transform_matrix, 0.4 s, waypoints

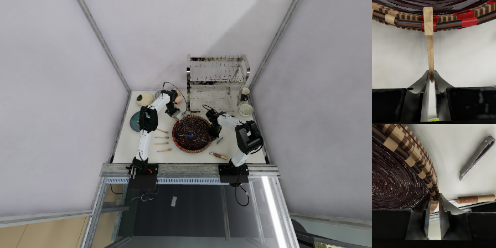R 215 -175 47, -3 -2 -100, -44 -90 3, 14. L 423 137 46, -16 -17 -97, -77 63 1, 7. Camera -190 -4 979, 50 2 -87, 1 -100 -2
right matrix: 0.895 -0.445 -0.028 0.215 -0.445 -0.895 -0.020 -0.175 -0.016 0.030 -0.999 0.047; gripper: 0.014
left matrix: -0.613 -0.774 -0.159 0.423 -0.755 0.633 -0.174 0.137 0.235 0.014 -0.972 0.046; gripper: 0.007

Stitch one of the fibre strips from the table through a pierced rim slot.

right matrix: 0.893 -0.448 -0.037 0.213 -0.449 -0.893 -0.037 -0.177 -0.017 0.049 -0.999 0.044; gripper: 0.000
left matrix: -0.614 -0.769 -0.177 0.432 -0.746 0.639 -0.190 0.147 0.259 0.016 -0.966 0.045; gripper: 0.000
